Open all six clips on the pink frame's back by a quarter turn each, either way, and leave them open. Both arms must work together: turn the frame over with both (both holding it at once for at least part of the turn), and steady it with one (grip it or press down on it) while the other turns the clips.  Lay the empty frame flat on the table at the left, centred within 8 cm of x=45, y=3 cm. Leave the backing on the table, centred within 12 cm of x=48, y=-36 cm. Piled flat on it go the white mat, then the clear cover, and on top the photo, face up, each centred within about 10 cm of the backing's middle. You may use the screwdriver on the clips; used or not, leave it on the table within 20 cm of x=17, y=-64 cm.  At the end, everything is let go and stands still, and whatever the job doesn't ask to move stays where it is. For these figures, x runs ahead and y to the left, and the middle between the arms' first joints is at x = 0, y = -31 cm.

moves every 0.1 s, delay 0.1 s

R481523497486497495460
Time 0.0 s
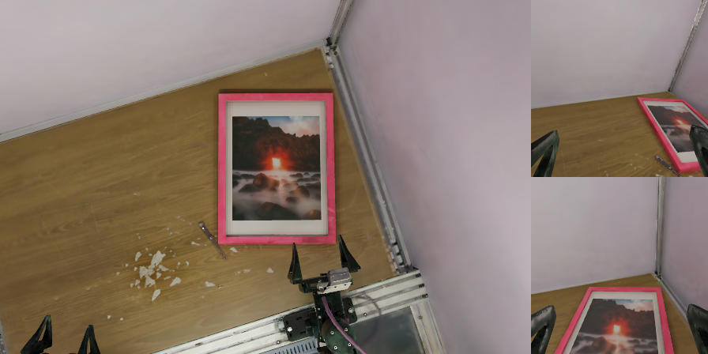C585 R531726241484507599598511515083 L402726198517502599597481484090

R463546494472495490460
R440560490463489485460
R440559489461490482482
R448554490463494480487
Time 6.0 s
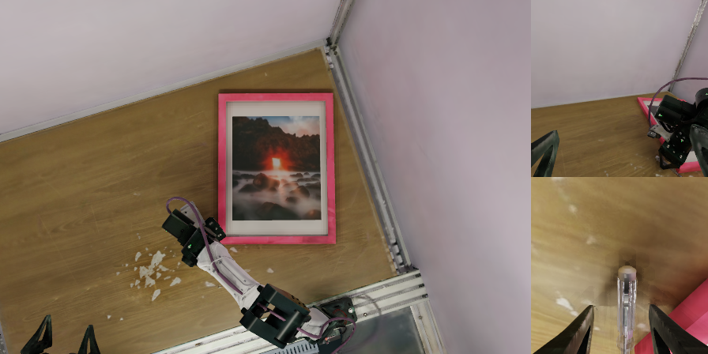C585 R461806239491599507580503559033 L402726198517502599597481484090

R502518501
R501518501
R502518501
R500500500500500500500
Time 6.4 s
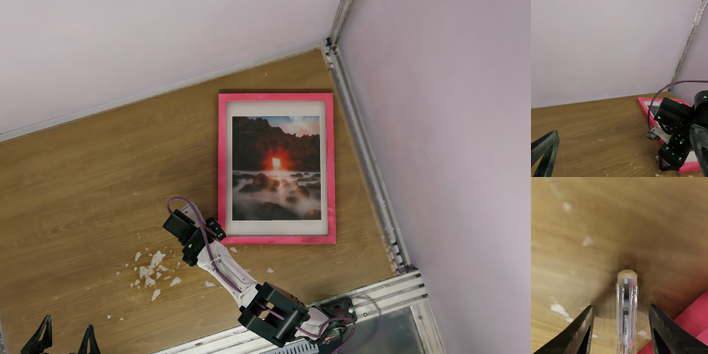C585 R461807239491599507580503559033 L402726198517502599597481484090

hold
R500499500
hold
R500500500500500500473
R500500500500500500473
R500500500500500500483
R500500501500500500495
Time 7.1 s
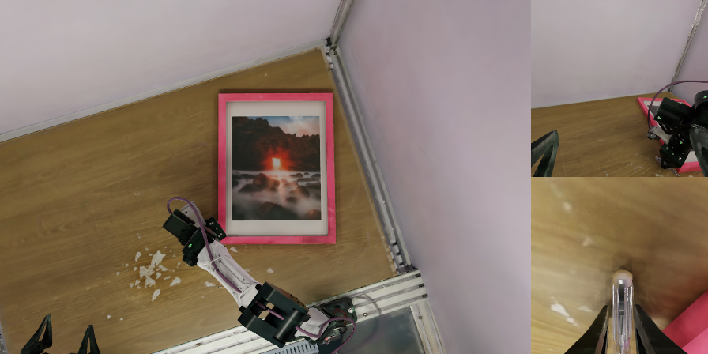C585 R461807239491599507580503559012 L402726198517502599597481484090

R501500500500500500495
R500500500500500500495
R501501500
R501502500
R501502500
R501502499
R504491498499501498490
R506480496498502497490
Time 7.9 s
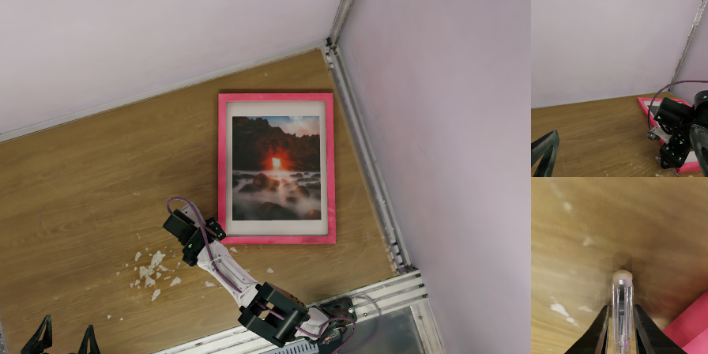C585 R461807239492599507580503560012 L402726198517502599597481484090

R516463497499506498490
R522447499501510500490
R540442500503517503490
R557443501504524503490
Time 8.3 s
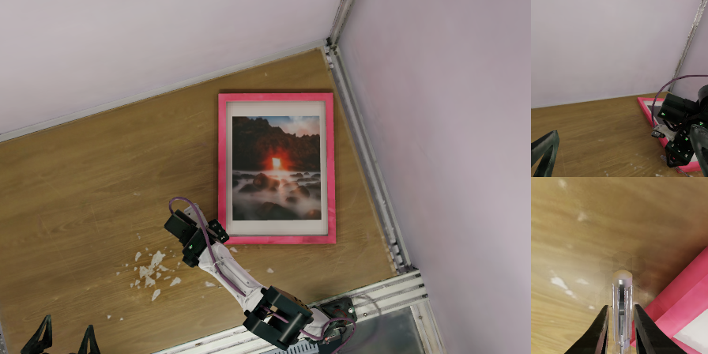C585 R466798238493600505583503556012 L402726198517502599597481484090

R577464496502528501490
R588486489499530497490
R591501486498530495490
R589504487499530495490
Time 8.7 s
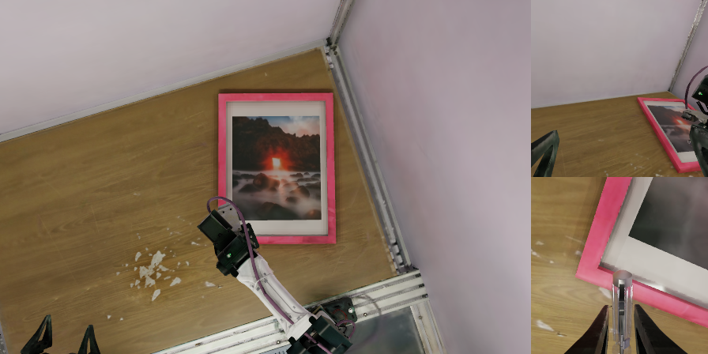C585 R491788236493599508595504532012 L402726198517502599597481484090

R586502490500529496490
R586501491501529497490
R586501491501528497490
R585503490501527496490
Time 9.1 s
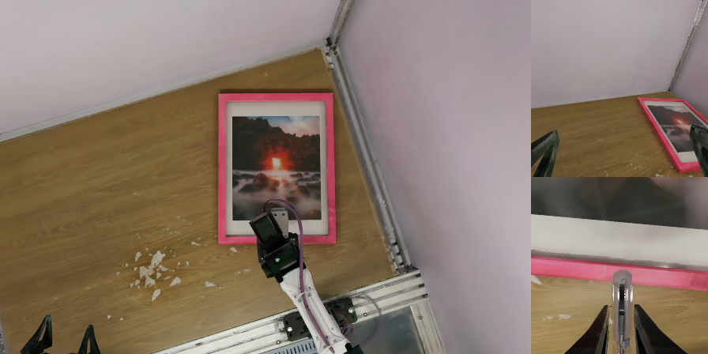C585 R517788234496599510600504500012 L402726198517502599597481484090

R585503489500525496490
R584504489500524496490
R585504489499524496490
R584505489499523496490
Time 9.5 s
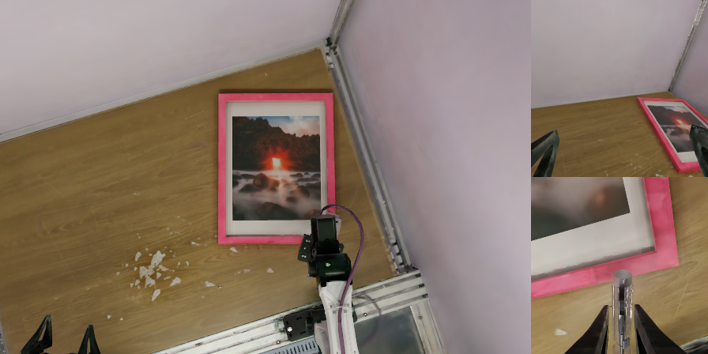C585 R544788233501599512594503467012 L402726198517502599597481484090

R584506491500523496490
R584507495502523496490
R568520500502518496490
R554531505502513496490
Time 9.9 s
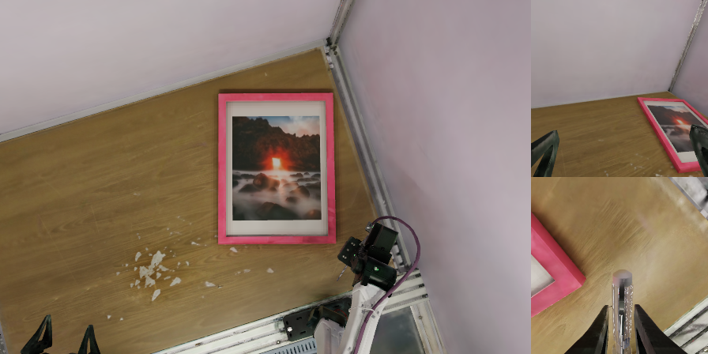C585 R570791227506599509579501439012 L402726198517502599597481484090

R534537507502506497490
R520545503501503498490
R510540499499501499490
R506531500
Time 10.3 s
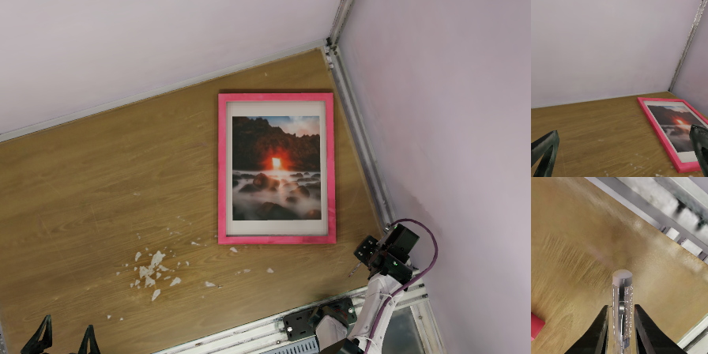C585 R576803227506600507576500435012 L402726198517502599597481484090

R506517503
R505510503
R504506502
R503505500
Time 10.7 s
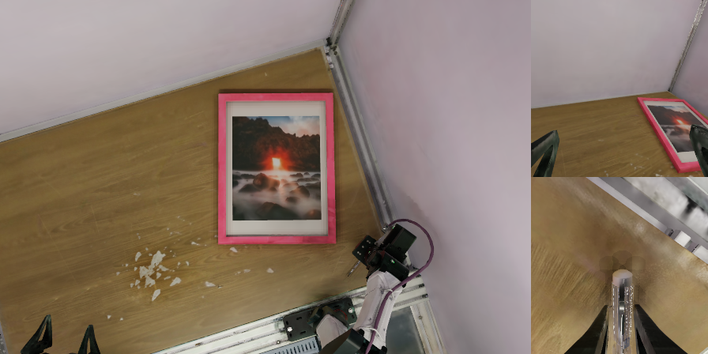C585 R577806228507599509577500436012 L402726198517502599597481484090

R502505499
R501506498
R501506498
R501506498
R501506498
R501506498
R501506498
R501506498
R501506497
